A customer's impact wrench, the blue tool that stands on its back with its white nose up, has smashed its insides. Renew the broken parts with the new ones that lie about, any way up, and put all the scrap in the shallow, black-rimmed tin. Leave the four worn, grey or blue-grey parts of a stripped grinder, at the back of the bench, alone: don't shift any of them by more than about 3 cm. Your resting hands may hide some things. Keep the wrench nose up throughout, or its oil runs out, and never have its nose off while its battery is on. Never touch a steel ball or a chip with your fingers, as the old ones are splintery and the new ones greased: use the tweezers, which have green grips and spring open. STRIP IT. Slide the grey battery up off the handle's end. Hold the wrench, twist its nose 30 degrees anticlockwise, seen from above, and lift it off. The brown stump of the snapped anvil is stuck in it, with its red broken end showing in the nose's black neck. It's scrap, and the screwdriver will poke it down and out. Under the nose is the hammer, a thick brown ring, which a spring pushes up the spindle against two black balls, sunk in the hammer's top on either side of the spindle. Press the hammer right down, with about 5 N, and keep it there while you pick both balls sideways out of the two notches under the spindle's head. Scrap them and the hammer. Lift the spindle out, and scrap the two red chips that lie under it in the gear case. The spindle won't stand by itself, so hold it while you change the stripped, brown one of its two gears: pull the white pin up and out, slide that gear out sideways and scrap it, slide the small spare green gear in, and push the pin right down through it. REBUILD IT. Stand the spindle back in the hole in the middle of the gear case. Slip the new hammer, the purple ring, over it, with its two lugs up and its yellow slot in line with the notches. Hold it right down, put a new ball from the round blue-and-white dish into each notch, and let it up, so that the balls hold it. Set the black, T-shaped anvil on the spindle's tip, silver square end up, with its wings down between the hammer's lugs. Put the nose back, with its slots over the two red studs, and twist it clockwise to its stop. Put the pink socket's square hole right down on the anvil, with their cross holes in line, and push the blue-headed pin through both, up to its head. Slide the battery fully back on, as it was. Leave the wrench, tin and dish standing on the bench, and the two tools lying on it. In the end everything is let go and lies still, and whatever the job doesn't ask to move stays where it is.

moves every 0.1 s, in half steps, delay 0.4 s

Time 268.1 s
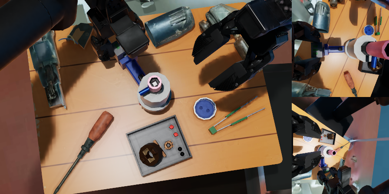C579 R527695297440571464447499585043e609638247 L486738323512598483418500443048e436639272

L500512500
L498514500
L498510500
L500510500
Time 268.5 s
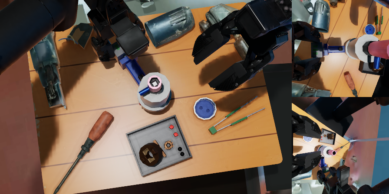C579 R527695297440571464447499585043e609638247 L486740323512598483418500443048e438640271

L500512500
L498512500
L498512500
L500508500500502502515
